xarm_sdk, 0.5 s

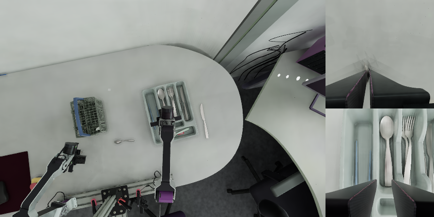R 393 -384 134, 30 -4 -95, 4 -100 5, 23. L 281 188 26, 6 12 -99, -94 35 -1, 0. Camera 348 -358 1094, 10 -2 -99, -20 -98 0
right.set_servo_cartesian([392.8, -383.7, 133.7, 177.0, -17.5, 3.4])
right.set_gripper_position(223)
left.set_servo_cartesian([281.0, 188.3, 25.8, -179.3, 7.8, -110.5])
left.set_gripper_position(1)

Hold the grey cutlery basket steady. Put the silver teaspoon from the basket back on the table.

right.set_servo_cartesian([414.0, -440.6, 120.4, 176.3, -12.6, 1.7])
right.set_gripper_position(208)
left.set_servo_cartesian([278.1, 188.7, 20.8, -179.9, 7.5, -110.7])
left.set_gripper_position(0)
